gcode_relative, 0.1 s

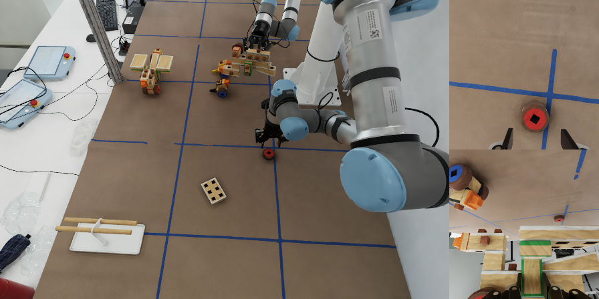R 307 66 217, 25 93 -28, -96 27 4, 31. L 228 441 74, 0 0 -100, -100 -9 0, 65. Camera 385 1124 1007, 2 -57 -82, -100 -4 0

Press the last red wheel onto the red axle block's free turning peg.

T1 G91 G1 X0.0 Y0.0 Z0.0 A0.0 B0.0 C0.0 S0.0
T2 G91 G1 X0.0 Y-0.3 Z-5.5 A0.3 B0.0 C-0.5 S65.5
